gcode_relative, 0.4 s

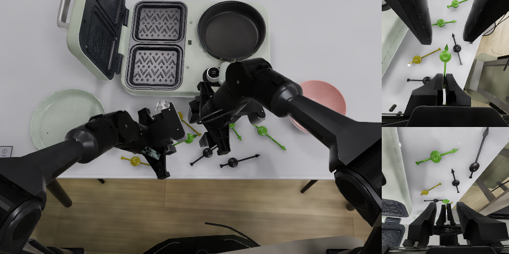R 274 8 85, -12 39 -92, -96 -28 0, 42. L 252 79 45, 11 -40 -91, -96 -29 1, 2. Camera 2 -4 857, 34 4 -94, 0 -100 -4

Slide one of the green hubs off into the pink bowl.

T1 G91 G1 X-0.1 Y0.0 Z-0.3 A0.0 B0.1 C-0.1 S41.7
T2 G91 G1 X0.1 Y0.5 Z0.2 A0.0 B-0.1 C0.2 S0.0
